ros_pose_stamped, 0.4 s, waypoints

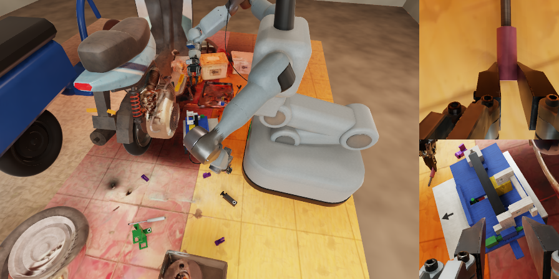R 439 -189 338, -15 71 -69, 98 0 -20, 31. L 132 188 13, -10 -39 -91, -97 26 0, 14. Camera 63 880 1126, 16 -63 -76, -97 -25 0
right_pose: {position: {x: 0.4386, y: -0.1893, z: 0.3382}, orientation: {x: -0.675, y: -0.622, z: -0.205, w: 0.339}}
right_gripper: {position: 0.0308}
left_pose: {position: {x: 0.1323, y: 0.1884, z: 0.0130}, orientation: {x: 0.596, y: -0.776, z: 0.128, w: 0.163}}
left_gripper: {position: 0.0144}

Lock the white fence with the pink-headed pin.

right_pose: {position: {x: 0.4385, y: -0.1893, z: 0.3382}, orientation: {x: -0.675, y: -0.622, z: -0.205, w: 0.339}}
right_gripper: {position: 0.0310}
left_pose: {position: {x: 0.1332, y: 0.1883, z: 0.0640}, orientation: {x: 0.603, y: -0.771, z: 0.127, w: 0.164}}
left_gripper: {position: 0.0000}
